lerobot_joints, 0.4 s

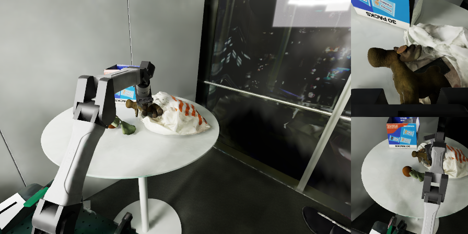R joints 8 133 132 -43 -20 -23, 577 121 99, 62 43 -66, 61 -79 6, 21. Camera -115 -342 443, 83 35 -43, 40 -91 4
{"j1.pos": 7.7, "j2.pos": 132.9, "j3.pos": 131.6, "j4.pos": -43.3, "j5.pos": -20.1, "j6.pos": -23.2, "grip.pos": 29}

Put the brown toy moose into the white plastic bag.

{"j1.pos": 7.8, "j2.pos": 131.9, "j3.pos": 130.0, "j4.pos": -42.9, "j5.pos": -19.9, "j6.pos": -23.3, "grip.pos": 67}
